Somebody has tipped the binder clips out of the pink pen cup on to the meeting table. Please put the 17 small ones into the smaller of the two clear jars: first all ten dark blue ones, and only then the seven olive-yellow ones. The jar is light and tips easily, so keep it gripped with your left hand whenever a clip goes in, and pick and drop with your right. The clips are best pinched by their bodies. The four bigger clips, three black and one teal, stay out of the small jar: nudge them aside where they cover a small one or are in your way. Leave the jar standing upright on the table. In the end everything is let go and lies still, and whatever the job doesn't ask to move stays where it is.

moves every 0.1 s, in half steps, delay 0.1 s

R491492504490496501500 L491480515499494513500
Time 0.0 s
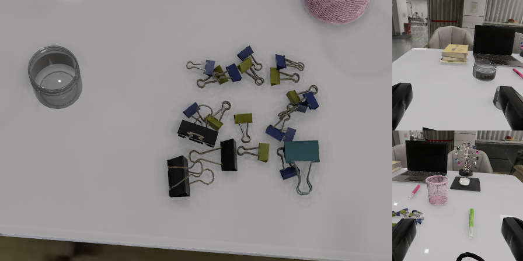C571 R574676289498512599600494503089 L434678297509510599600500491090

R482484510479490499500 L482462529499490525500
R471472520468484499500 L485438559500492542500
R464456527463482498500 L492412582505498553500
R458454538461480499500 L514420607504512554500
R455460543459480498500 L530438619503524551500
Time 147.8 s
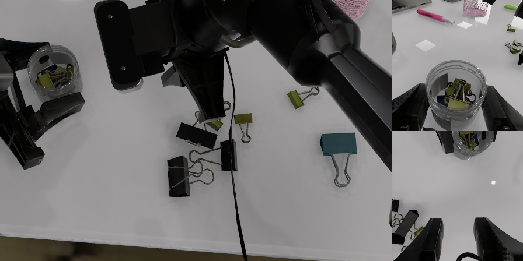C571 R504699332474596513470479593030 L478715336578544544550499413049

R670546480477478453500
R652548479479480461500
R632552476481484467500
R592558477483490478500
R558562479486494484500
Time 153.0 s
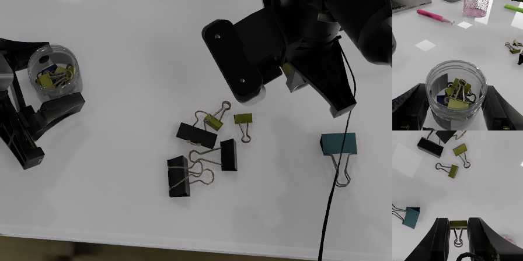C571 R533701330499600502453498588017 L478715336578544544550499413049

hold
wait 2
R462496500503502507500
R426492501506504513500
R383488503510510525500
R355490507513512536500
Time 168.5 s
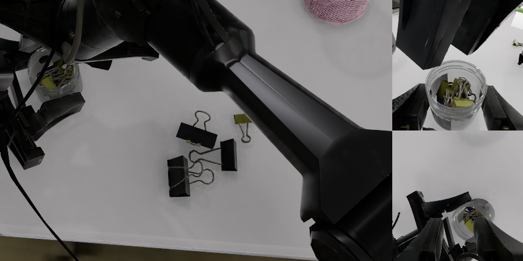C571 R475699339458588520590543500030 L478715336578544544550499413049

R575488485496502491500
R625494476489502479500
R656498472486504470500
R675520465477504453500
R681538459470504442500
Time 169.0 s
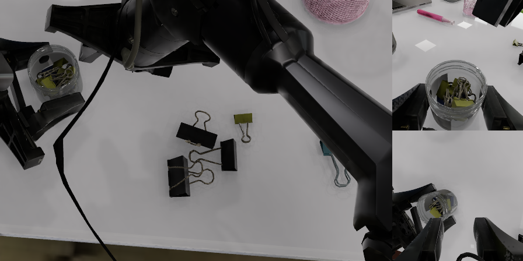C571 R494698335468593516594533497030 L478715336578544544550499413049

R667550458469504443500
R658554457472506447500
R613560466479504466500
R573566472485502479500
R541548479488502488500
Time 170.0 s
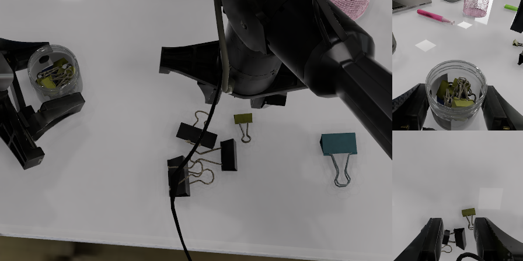C571 R523709330497600505600503493030 L478715336578544544550499413049

R518514485491502492500
R515512488493502493500
R511510490493500496500
R506506494
R502504497
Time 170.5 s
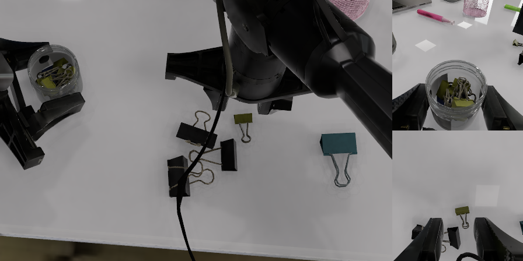C571 R525711329500600502600500493030 L478715336578544544550499413049

hold
hold
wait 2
R503524502
R507550504501502498500
R505554503
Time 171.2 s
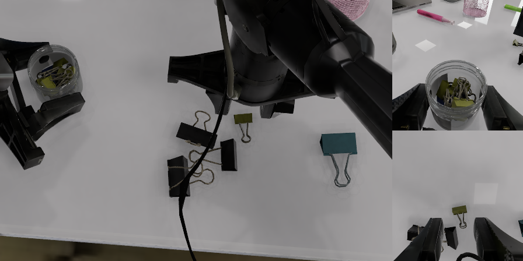C571 R526713328501600500600499493030 L478715336578544544550499413049

R501544506
R500524507
R500512507
R500506504
R500502504
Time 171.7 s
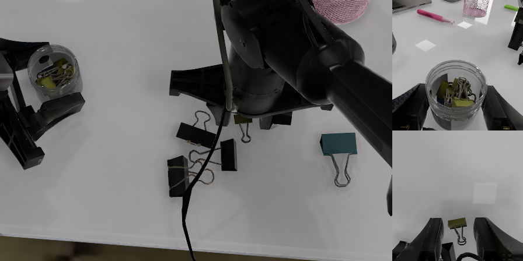C571 R527719328502600499600498493030 L478715336578544544550499413049

R500502504
R500502504
R500502504503500502495
R500502504503500502495
R501502503502500501490
R503502499500500500490
R503502499500500500490
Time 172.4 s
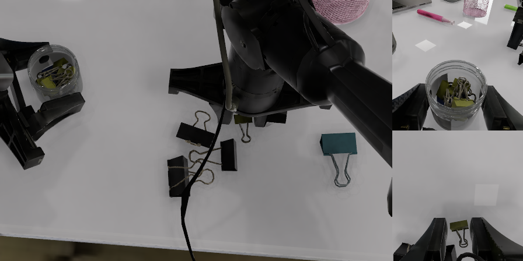C571 R526719329501600501600500493020 L478715336578544544550499413049

R504502498498500499491
R504502498498500499491
R504502498498500499495
R504502498498500499495
R504476498501500498495
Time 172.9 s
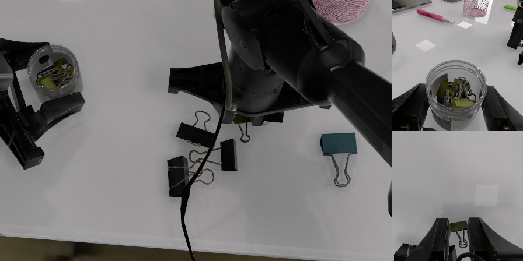C571 R526719329500600502600500493017 L478715336578544544550499413049

R504450498503500499505
R494422501506500499500
R481398505509500501500
R463396510511500502500
R457406509511500502500
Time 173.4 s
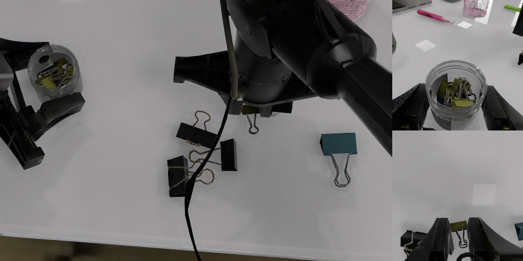C571 R527711329502600502600498492017 L478715336578544544550499413049

R463434503508498503500
R476458501506498501500
R483472501505498503500
R486476503505498503500
R486476503505498503500
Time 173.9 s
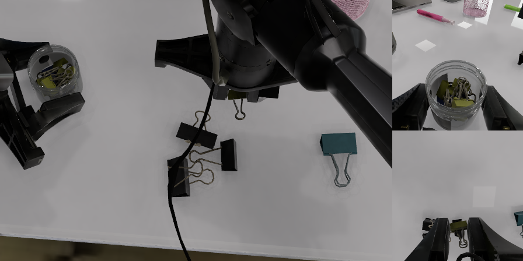C571 R523704329503600504600497492017 L478715336578544544550499413049

R486476503505498503500
R489480503
R493486500
R496492500
hold
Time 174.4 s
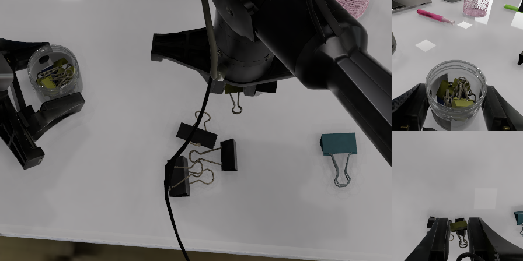C571 R522701330502600506600499492017 L478715336578544544550499413049

hold
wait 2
R467494508504506509500
R432488515506512520500
R392484523510524541500
R365488525509532557500
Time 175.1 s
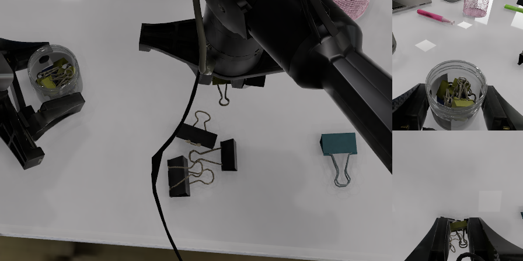C571 R517698331497600509599504489017 L478715336578544544550499413049

R350490530509538569500
R346488532509538574500
R358494532506528555500
R371502531503518537500
R394510526501510522500
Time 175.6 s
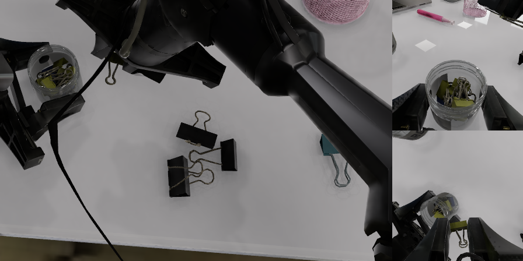C571 R491697336465592518587539470017 L478715336578544544550499413049

R410510524502508515500
R442504518503506514500
R467496512504504509500
R482490510504502509500
R485486512506502509500
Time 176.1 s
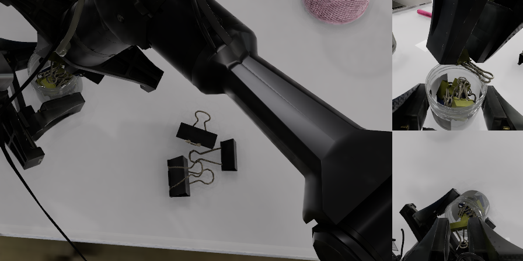C571 R478701337461590518584543466017 L478715336578544544550499413049

R488486512505502508514
R488486512505502508514
R489488510505502508509
R492492509503502507500
R494494506
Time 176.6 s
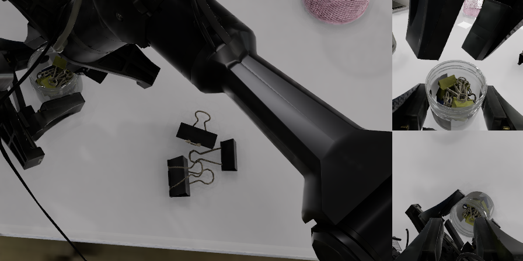C571 R477700338460589520583545466030 L478715336578544544550499413049

R496496502
hold
hold
hold
hold
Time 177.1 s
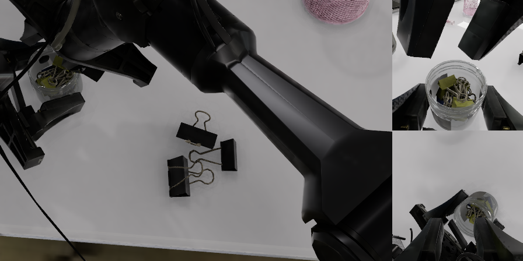C571 R477699338458589520582546466030 L478715336578544544550499413049

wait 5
R527494491504494493500 L500500500500500500514
R554488481507490485500 L500500500500500500511
R592480470509478470500 L500500500500500500523
R618472465514470459500 L501498498501500498517
R638478459513458445500 L500498500501500498509
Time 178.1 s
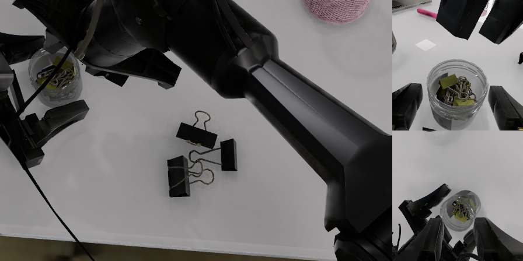C571 R485697336464591520587541473030 L478715336578545544550499413072

R649488453510452434500
R647496452507454436500 L485490491
R644502453502460440500 L468482480
R619506463500472455500 L455474470
R594508469498482466500 L452464468
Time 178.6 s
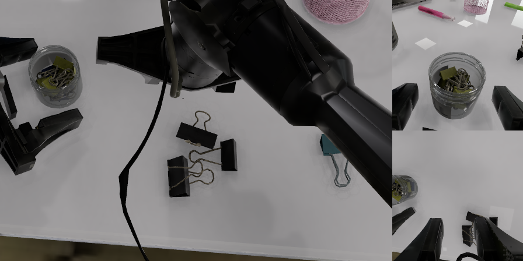C571 R509691328489597521599510504030 L475715334577545544551498414077

R562512480498490477500 L447456465
R540514485496496483500 L443452460
R530516490495498485500 L449456464
R523516493495500485500 L461464469
R523516493495500485500 L479478480
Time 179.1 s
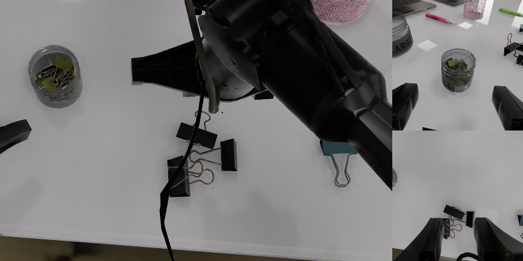C571 R516690326494597521599504510030 L463707328578544545550500414077

R523516493494500487500 L492490490
R519514493495500490500 L498496496
R513514494495500492500
R509512496
R504508498
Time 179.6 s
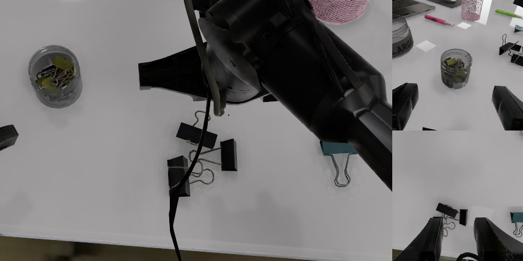C571 R518691325498598520599499511030 L462705326578544544549500413077

R503506499
hold
hold
hold
hold
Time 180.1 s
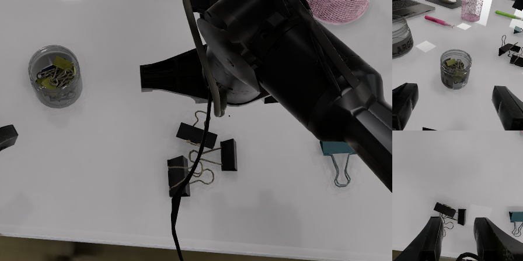C571 R519692325500598519599498511030 L462704326578544544549499413077

hold
hold
hold
hold
hold
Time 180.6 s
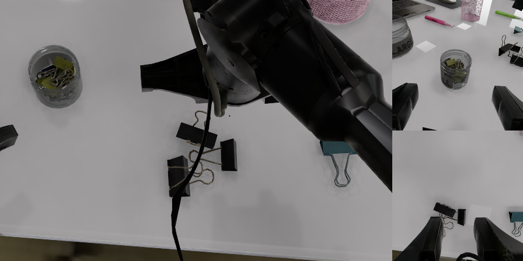C571 R519692325500598519599498510030 L462704326578544544550499413077

hold
hold
hold
hold
hold
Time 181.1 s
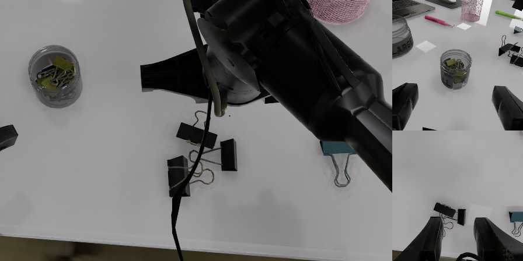C571 R519692325500598519599498510030 L462704326578544544550499413077

done
